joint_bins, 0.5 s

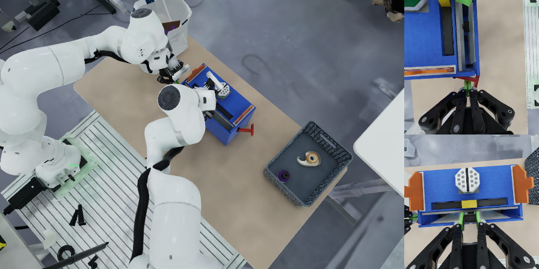R joints 46 13 -4 -101 -22 131 55, 568 11 208, 47 -1 -88, -2 -100 0, 27. L joints -52 11 41 -109 -32 118 93, 577 189 146, -1 -35 -94, -100 2 0, 0. Camera 255 -259 1183, 21 20 -96, 68 -73 0

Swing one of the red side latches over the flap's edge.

128 128 128 128 128 129 128 0 126 124 126 123 125 133 128 0
